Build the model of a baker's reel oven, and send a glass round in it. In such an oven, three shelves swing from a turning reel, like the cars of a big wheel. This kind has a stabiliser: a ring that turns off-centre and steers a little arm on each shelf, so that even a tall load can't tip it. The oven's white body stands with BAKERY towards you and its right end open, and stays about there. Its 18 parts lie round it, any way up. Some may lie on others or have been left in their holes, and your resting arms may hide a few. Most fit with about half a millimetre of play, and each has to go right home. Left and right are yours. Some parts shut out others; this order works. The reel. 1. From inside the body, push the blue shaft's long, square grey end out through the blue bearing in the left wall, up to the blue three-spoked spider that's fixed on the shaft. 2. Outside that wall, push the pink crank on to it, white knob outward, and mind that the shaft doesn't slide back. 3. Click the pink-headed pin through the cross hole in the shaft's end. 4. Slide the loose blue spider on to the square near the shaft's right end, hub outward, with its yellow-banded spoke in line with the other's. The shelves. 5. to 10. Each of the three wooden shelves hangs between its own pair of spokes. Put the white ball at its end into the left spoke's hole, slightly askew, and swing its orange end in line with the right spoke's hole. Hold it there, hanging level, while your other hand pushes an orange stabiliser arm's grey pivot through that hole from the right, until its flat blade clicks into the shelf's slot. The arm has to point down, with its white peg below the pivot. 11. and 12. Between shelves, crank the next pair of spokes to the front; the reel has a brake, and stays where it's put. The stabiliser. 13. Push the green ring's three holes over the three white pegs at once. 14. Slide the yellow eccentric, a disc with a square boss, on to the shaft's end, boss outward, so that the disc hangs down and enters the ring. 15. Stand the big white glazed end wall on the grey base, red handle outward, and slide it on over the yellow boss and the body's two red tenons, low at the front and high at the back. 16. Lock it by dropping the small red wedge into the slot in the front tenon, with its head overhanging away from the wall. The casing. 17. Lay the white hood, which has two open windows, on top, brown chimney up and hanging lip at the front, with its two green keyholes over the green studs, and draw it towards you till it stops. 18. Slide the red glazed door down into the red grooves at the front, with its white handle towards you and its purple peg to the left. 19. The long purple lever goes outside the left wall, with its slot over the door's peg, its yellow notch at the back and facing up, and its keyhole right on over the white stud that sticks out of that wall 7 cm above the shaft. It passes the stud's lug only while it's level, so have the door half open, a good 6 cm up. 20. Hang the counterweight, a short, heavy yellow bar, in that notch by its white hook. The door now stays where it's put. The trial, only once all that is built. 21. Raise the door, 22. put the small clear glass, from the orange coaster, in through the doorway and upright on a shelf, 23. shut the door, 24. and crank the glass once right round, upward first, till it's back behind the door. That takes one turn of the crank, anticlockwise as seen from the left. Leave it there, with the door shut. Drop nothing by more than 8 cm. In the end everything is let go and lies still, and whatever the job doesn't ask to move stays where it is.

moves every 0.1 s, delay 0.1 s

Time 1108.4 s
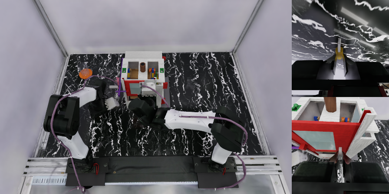C558 R500694375502526597600495499010 L423738366490599503540507408020

L475465474494505497490
L481464487500502491490
L489466500505501486490
L499474514509499481490
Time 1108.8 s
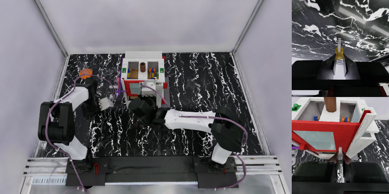C558 R500694375502526597600495499010 L417730362494600501538503408020

L505481522511498478490
L509485528513497477490
L511485533514496476490
L512484541516495476490
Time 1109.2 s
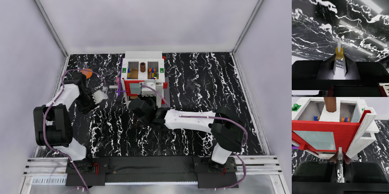C558 R500694375502526597600495499010 L416725367512599510543504410020

L512483548518494475490
L515483552518494475490
L518482552518494475490
L517483544515496480490
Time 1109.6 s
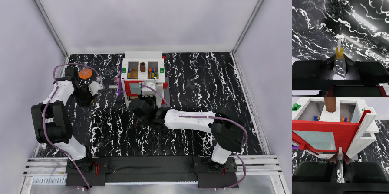C558 R500694375502526597600495499010 L418722379530592525550507414020

L519481543514497479490
L519479544514497479490
L518479541513498480490
L520477543514499479490
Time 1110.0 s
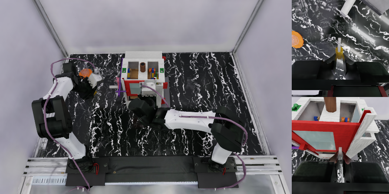C558 R500694375502526597600495499010 L423719391544583535554507416020

L523475543514500478490
L521475540513500479490
L524472541513502478490
L527470541513504477490
